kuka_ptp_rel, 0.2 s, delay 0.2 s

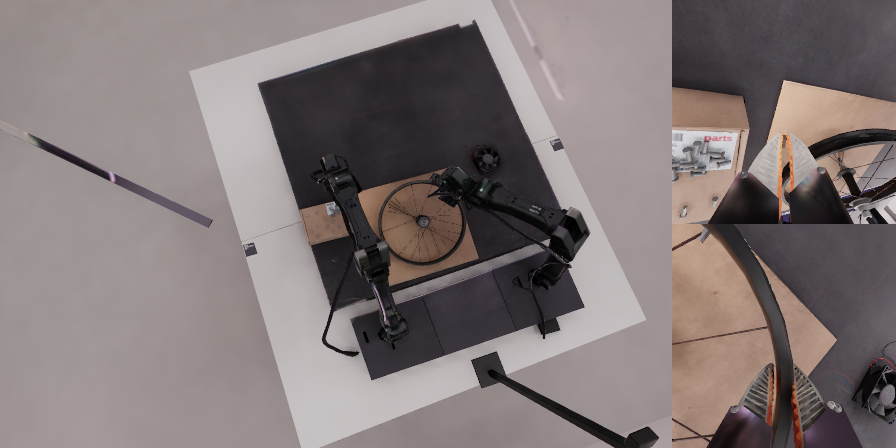R joints 36 116 86 -40 12 -12, 412 -66 105, 40 1 -92, 60 -75 26, 14. L joints 4 144 141 -84 19 -8, 499 258 118, 5 -32 -95, 18 -93 32, 5. Camera 196 416 1303, 18 -6 -98, -33 -94 0

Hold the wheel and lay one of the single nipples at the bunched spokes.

R: GRIP(9.4)
L: PTP_REL {A1 -1.97, A2 1.19, A3 0.36, A4 0.79, A5 2.58, A6 -5.37}
L: GRIP(0.0)
